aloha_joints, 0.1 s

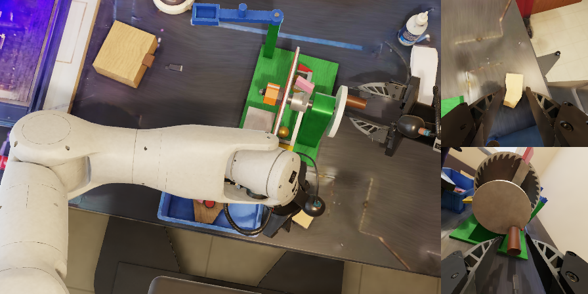R joints -48 -33 24 -65 33 -46 48, 464 -185 108, 27 91 -33, 86 -8 50, 50. L joints 35 -71 1 -100 -17 54 -41, 251 -124 22, -10 -35 -93, -96 28 0, 45. Camera 107 1 1068, 23 4 -97, 18 -98 0
[0.612, -1.242, 0.023, -1.743, -0.305, 0.945, -0.712, 0.55, -0.837, -0.578, 0.413, -1.127, 0.568, -0.798, 0.832, 0.60]

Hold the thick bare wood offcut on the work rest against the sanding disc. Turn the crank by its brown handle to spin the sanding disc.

[0.621, -1.252, 0.029, -1.726, -0.300, 0.937, -0.705, 0.56, -0.837, -0.578, 0.413, -1.127, 0.568, -0.798, 0.832, 0.61]
